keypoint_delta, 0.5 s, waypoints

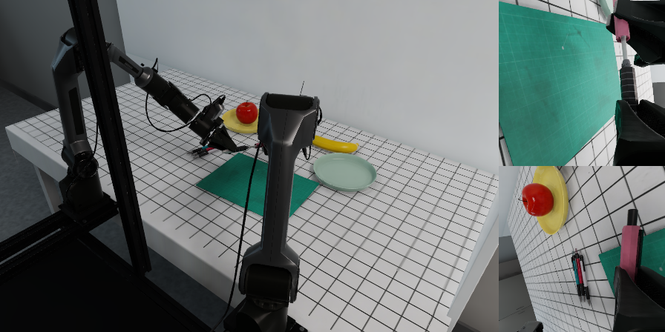R 54 569 945, -25 61 75, 22 79 -57, 13. L -46 555 900, 79 56 -25, 39 -77 -51, 13. Camera 668, 1 56 83, 100 -1 0

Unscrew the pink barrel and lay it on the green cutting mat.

R490496492503511492497490508 L500500500495510507505490494
